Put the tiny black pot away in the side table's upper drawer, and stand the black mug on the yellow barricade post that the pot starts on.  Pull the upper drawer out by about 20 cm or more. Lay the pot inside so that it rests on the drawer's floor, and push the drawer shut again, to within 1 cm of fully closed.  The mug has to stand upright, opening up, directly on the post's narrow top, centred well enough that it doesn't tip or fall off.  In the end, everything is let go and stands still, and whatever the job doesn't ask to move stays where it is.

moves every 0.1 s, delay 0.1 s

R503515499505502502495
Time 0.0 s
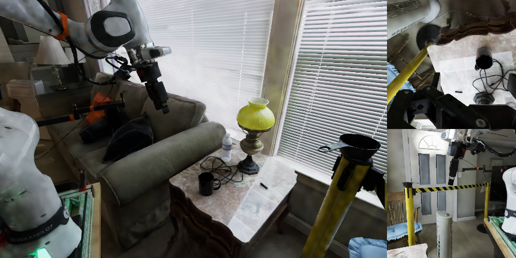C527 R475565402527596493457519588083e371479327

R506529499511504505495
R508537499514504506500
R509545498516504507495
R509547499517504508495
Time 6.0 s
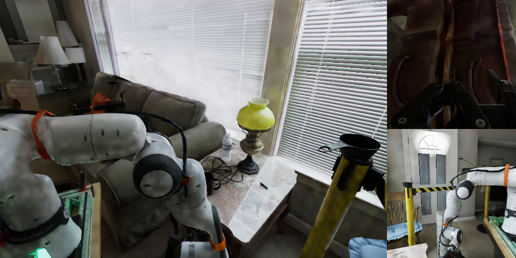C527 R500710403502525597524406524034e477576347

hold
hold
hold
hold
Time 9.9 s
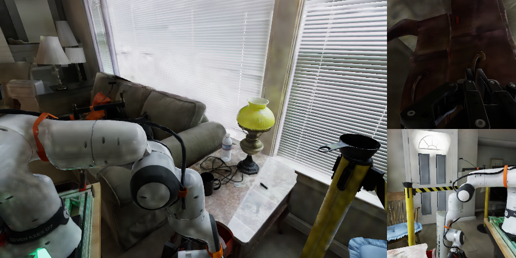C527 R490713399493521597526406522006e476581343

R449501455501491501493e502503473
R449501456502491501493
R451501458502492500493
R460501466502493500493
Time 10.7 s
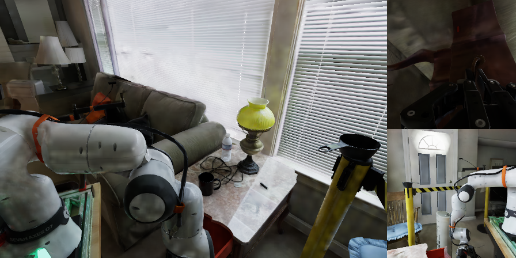C527 R472713383481519596526406524006e476582336

R474501479501496500493
R478501482501497500493
R479501484501497500493
R479501484501497500493
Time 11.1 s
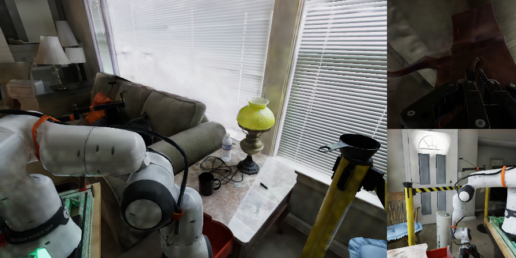C527 R469713379478518596526406524006e476583333

R479501483501497500493e499502480
R478501483501497500493e499502479
R480501485
R484501489
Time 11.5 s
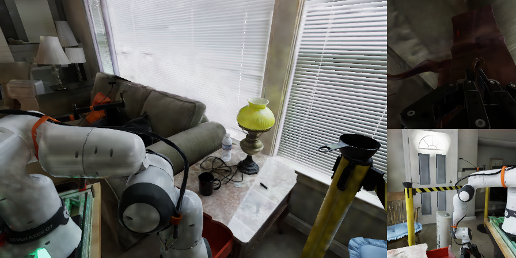C527 R466713377476518596526407524006e476583331

R487501491
R488501493
R489501493
R489501494
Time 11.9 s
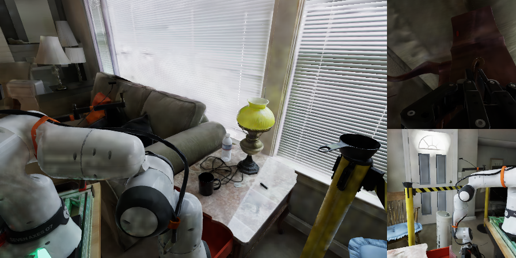C527 R465713376476517596527406523006e476583329

R490501494
R491501495
R491501495
R492501496
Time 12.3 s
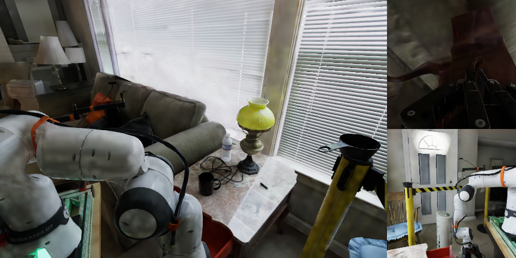C527 R464713375476517595526406523006e476583328

R493501497
R493501497
R494501498
R494501498
R494501498
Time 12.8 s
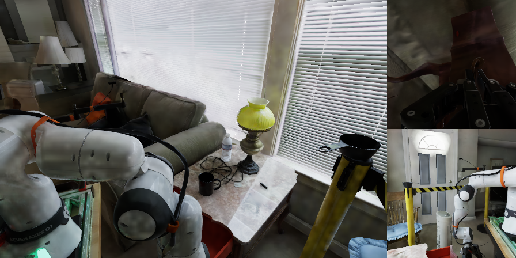C527 R464713375476517595526406523006e476583328

R494501498
R495501499
R495501499
R495501499
R495501499
R495501499
R495501499
R495501499
R495501499
R495501499
R495501499500499499519
R495501499500499499519
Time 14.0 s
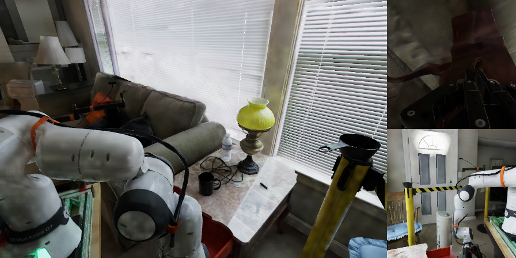C527 R464713375475517595526406523007e476583327

R495501499500499499518
R497497501502500499510
R501494503
R502493503
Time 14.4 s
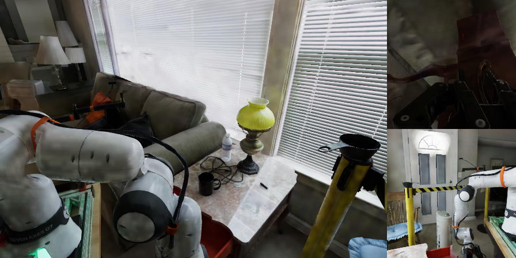C527 R462715374475519595525407525025e475584327

R502494503
R503494503
R503494502
R503494501
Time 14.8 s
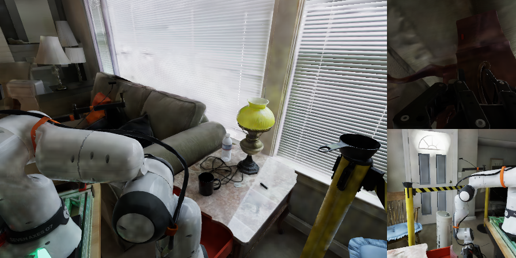C527 R462714374475518595525406524025e475584327

R503496500
R503497500
R500496491
R498494483
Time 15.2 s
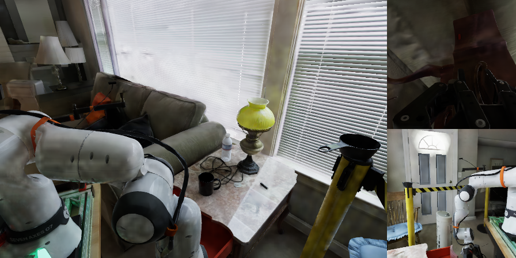C527 R462713375475516595525406523025e476583326

R498476481495500497500
R500459483491500494500
R503438489487500492500e519406509
R506425494483500490500e515383517
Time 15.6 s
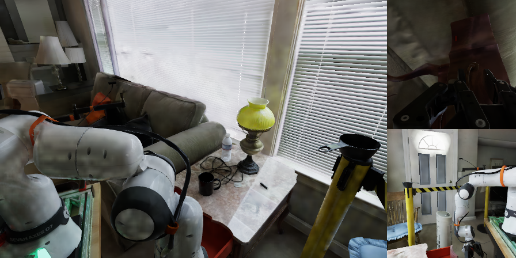C527 R462708370476519595523406524025e477576326

R507417497480500488500
R505414500478500488500
R507414500478500488500
R509416499478501488500
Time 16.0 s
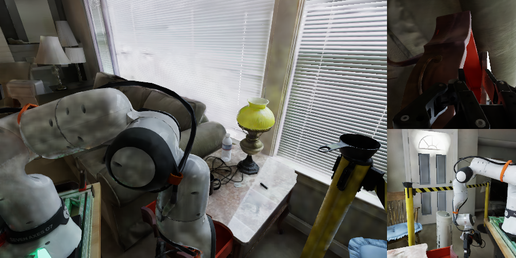C527 R467684368480536591511409539025e478543330

R518420496479501488500
R526423495480502488500
R535427493481503489500e437401514
R543430493482504490500e433412508
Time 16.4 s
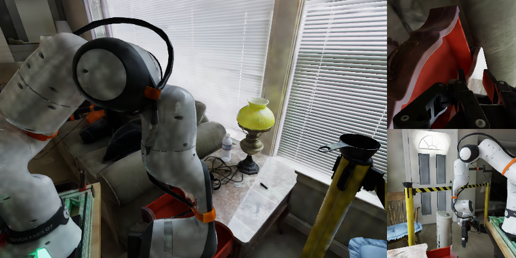C527 R472665368483551584500414552025e469516337

R546431493483504491505
R546432492484504491505
R546433492484503492500
R546434492484503492500
